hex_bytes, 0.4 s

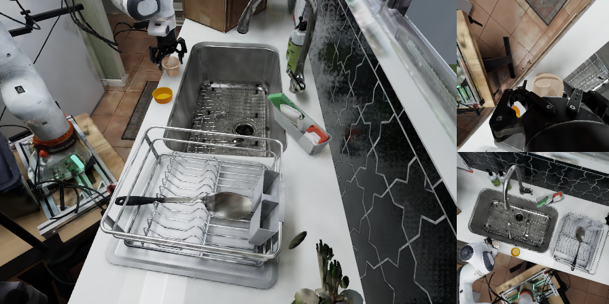R -236 614 986, -1 100 -1, 81 2 59, 89. Camera 895, 0 76 65, 100 0 0

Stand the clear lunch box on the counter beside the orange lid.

8038095AE800800800013
